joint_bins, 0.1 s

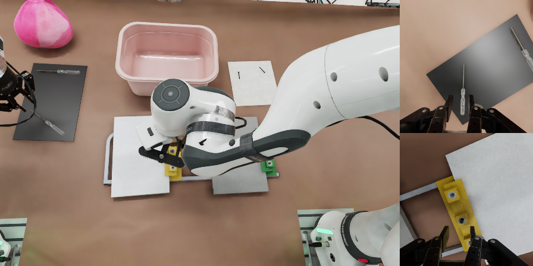R joints 34 25 27 -120 -25 142 -81, 282 -17 75, 6 -3 -100, 33 94 -1, 36. L joints -32 -6 16 -154 1 149 -70, 399 419 118, 0 0 -100, 80 -60 1, 27. Camera 10 -9 859, 37 -11 -92, -4 -99 10

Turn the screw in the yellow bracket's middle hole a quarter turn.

129 130 127 129 126 129 129 66 128 128 128 128 128 128 128 83
